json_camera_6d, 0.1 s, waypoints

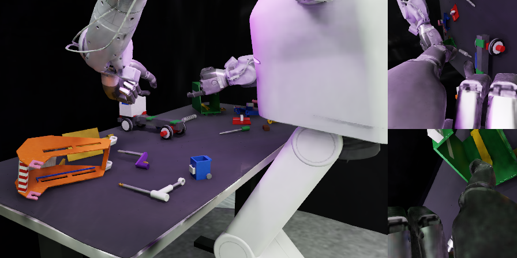R 30 -163 1443, -38 0 92, 92 -9 38, 91, tips -52 -42 201, -53 -150 200, -18 -75 99, 1 -78 91, 19 -87 80. L -121 -111 1008, 78 31 55, -62 54 57, 21, tips -42 81 195, -40 109 195, -17 75 101, 3 76 93, 21 82 84. Camera 338, 0 -97 -26
{"right": {"position": [0.030, -0.163, 1.443], "rotation": [-0.085, -0.996, -0.036, 0.919, -0.093, 0.383], "gripper": 0.091, "thumb": [-0.052, -0.042, 0.201], "index": [-0.053, -0.150, 0.200], "middle": [-0.018, -0.075, 0.099], "ring": [0.001, -0.078, 0.091], "little": [0.019, -0.087, 0.080]}, "left": {"position": [-0.121, -0.111, 1.008], "rotation": [0.126, 0.781, -0.612, -0.619, 0.544, 0.567], "gripper": 0.021, "thumb": [-0.042, 0.081, 0.195], "index": [-0.040, 0.109, 0.195], "middle": [-0.017, 0.075, 0.101], "ring": [0.003, 0.076, 0.093], "little": [0.021, 0.082, 0.084]}}

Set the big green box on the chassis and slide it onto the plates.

{"right": {"position": [0.040, -0.166, 1.453], "rotation": [-0.089, -0.996, -0.031, 0.925, -0.094, 0.369], "gripper": 0.093, "thumb": [-0.052, -0.043, 0.202], "index": [-0.053, -0.149, 0.200], "middle": [-0.018, -0.075, 0.099], "ring": [0.001, -0.078, 0.091], "little": [0.019, -0.087, 0.080]}, "left": {"position": [-0.120, -0.111, 1.008], "rotation": [0.127, 0.779, -0.614, -0.619, 0.546, 0.564], "gripper": 0.023, "thumb": [-0.041, 0.082, 0.195], "index": [-0.040, 0.108, 0.195], "middle": [-0.017, 0.075, 0.101], "ring": [0.003, 0.076, 0.093], "little": [0.021, 0.082, 0.084]}}
